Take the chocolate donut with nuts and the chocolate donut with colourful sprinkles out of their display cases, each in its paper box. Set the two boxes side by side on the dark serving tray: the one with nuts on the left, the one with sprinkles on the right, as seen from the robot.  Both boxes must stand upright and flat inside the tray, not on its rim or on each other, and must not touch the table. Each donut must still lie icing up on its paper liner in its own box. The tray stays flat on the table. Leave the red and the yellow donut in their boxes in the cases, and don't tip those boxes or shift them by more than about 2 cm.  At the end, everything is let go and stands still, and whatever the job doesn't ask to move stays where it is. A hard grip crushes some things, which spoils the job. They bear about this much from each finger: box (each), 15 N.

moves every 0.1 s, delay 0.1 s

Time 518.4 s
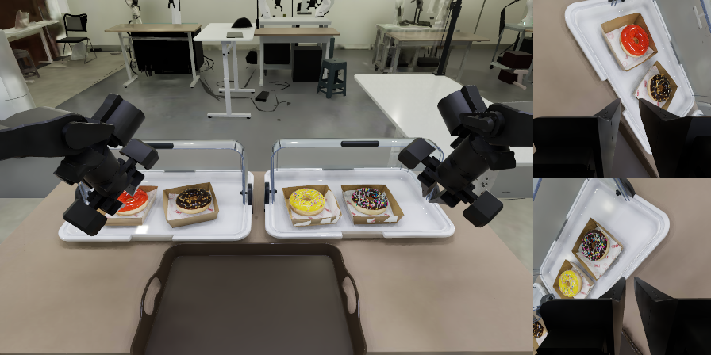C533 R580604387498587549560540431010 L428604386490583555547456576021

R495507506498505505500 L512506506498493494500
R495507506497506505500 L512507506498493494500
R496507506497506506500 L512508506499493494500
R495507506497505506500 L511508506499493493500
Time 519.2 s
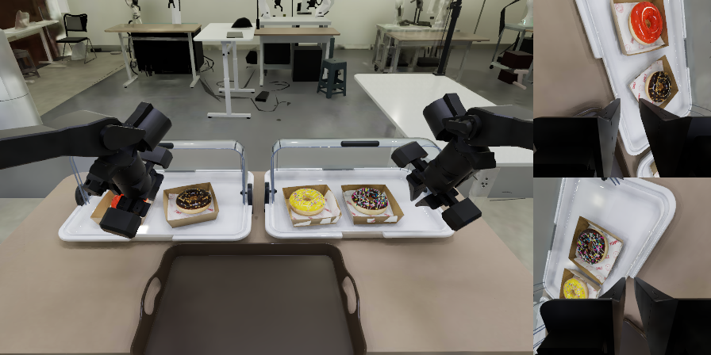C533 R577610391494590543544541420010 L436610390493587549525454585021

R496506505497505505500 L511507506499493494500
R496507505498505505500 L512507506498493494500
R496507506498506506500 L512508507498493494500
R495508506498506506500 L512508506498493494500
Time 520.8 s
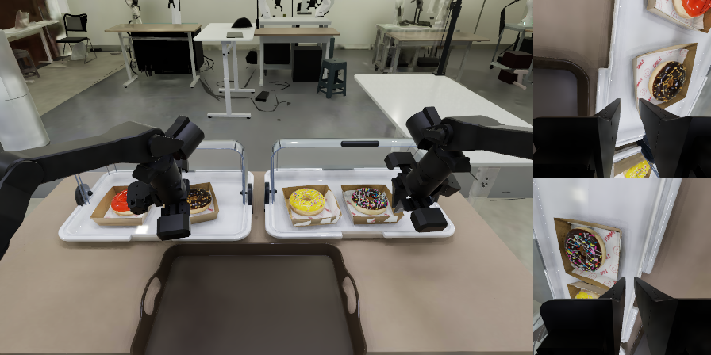C533 R571620398484592535513537408010 L451622397501591541484460590021

R499502503499502502500 L505502502500498498500
R498502502499502502500 L505502502500498498500
R499501502499502502500 L505502502499498498500
R499502502500502502500 L504502502499498498500
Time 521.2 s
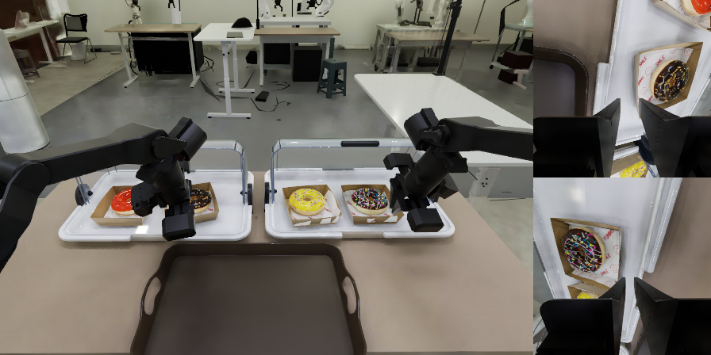C533 R570621399482592534509536407010 L452623398502592540479461590021

R499502503500502502500 L504501502500498498500
R499503502499502502500 L504502502500497498500
R499501502 L504502503500497497500
R499502502499502502500 L505502502500498497500
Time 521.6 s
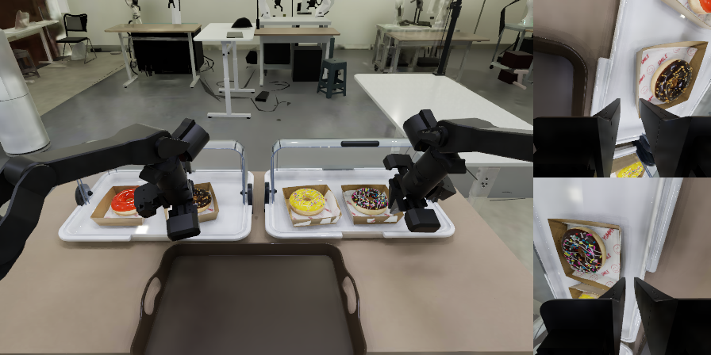C533 R570622400481592534506536407010 L453624399503592540476462589021

R498502502 L505502502499498498500
R498501502499502502500 L505502502499498498500
R499502502 L504501502500498498500
R499502503500502502500 L504503502500498498500
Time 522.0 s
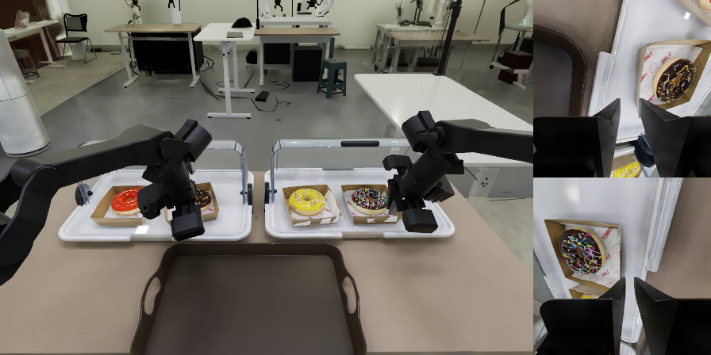C533 R569623401480592533503534406010 L455625400504592539472464589021

R499501502 L503501502
L502501501
hold
hold
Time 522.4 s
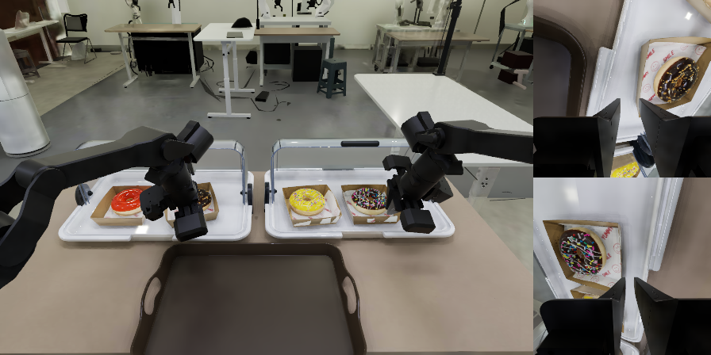C533 R569624401479592533501534406010 L456626400505592539470464588021

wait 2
R498505504 L499501505
R498509508 L497503509502500500500
R497511509 L496504511504501501500
R497511509499499500500 L496506511504501501500
R497511509 L496504512503501501500
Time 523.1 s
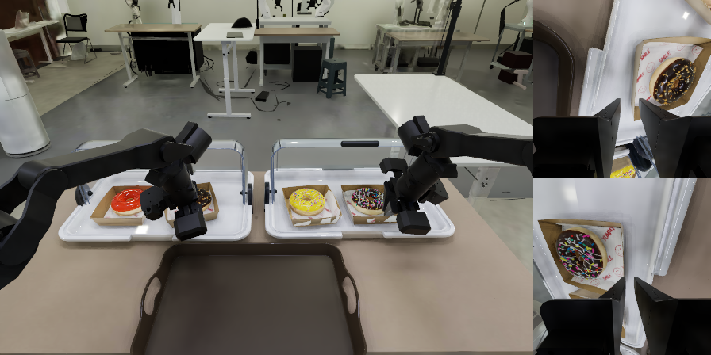C533 R568627404479592533501534406010 L455627403505591542470461587021

R497508508 L497504510502501501500
R497509506 L499508508
R497508505 L500511507
R497509504 L501513507
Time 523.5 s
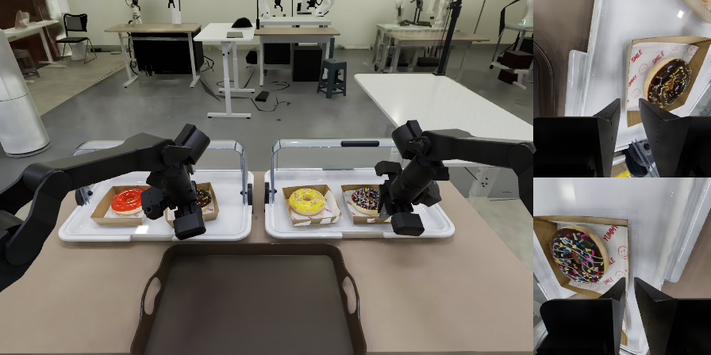C533 R567632407479592532502533406010 L454631407504590544472459587021

R497509504 L501513507
R498510504 L501512507
R498509504 L501511507
R499507503 L501509505500500500495
